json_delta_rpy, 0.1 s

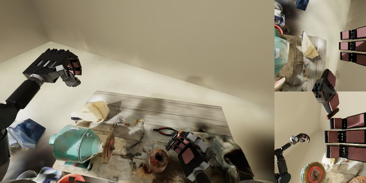R 416 -194 253, 90 -18 39, 41 64 -65, 10, tips -19 93 160, -31 113 142, -40 118 106, -37 139 83. L 603 298 439, 43 -84 -33, -82 -51 25, 65, tips -25 -97 159, -18 -165 176, -26 -185 150, -24 -204 122. Base. Camera 109 1 843, 71 0 -71, 0 -100 0

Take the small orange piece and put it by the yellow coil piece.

{"right": {"position": {"x": 0.1, "y": 0.5, "z": 1.1}, "rotation": {"roll": 0.7, "pitch": 0.3, "yaw": -0.1}, "grip": 0.07}}
